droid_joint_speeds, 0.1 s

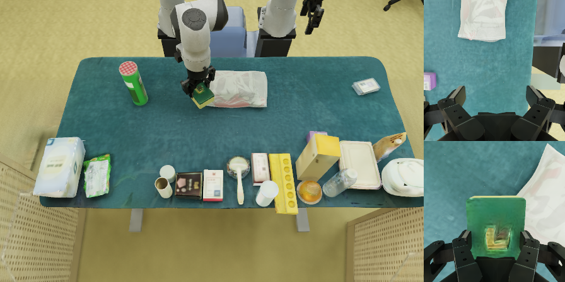R joints 5 7 10 -141 -3 148 118, 462 -121 113, -1 0 -100, -56 83 0, 58. L joints 0 -41 1 -153 -1 113 44, 336 247 319, 1 -2 -100, -100 -2 -1, 85. Camera 1109 -68 957, -45 0 -89, 0 100 0

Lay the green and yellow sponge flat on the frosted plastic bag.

[0.07, -0.06, 0.08, -0.07, 0.01, 0.00, -0.09, 0.78, 0.00, 0.00, 0.00, 0.00, 0.00, 0.00, 0.00, 0.00]
